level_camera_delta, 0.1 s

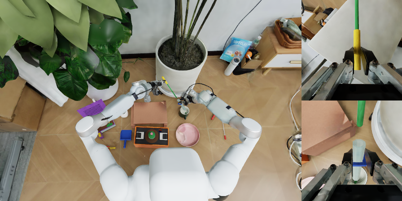R 218 1281 576, -49 83 27, 47 -1 88, 22. L 79 1055 640, 60 54 58, -78 54 30, 12. Camera 1506, -2 91 41, 100 2 0

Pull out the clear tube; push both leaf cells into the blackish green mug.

R499466501500500501478 L490445507502500499488
